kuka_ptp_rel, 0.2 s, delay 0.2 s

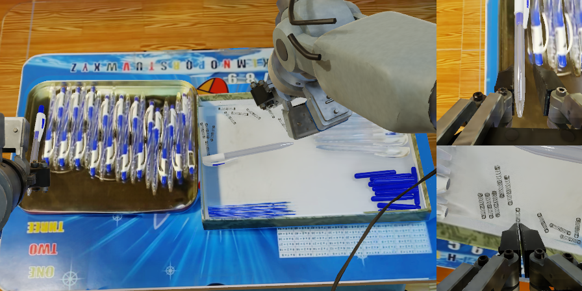R joints 35 80 -114 53 -44 35 -2, 702 -101 10, 32 14 -94, -42 91 -1, 3. L joints 9 -37 43 -98 -105 28 -50, 595 245 10, 59 0 -81, 0 -100 0, 19. Camera 88 -18 916, 51 0 -86, -1 -100 0

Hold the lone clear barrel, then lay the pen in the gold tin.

R: PTP_REL {A1 4.37, A2 -2.43, A3 -0.50, A4 3.45, A5 -3.40, A6 1.35, A7 4.00}
R: GRIP(0.0)
L: PTP_REL {A1 -2.71, A2 0.09, A3 -0.64, A4 -1.06, A5 -1.88, A6 5.23, A7 0.26}
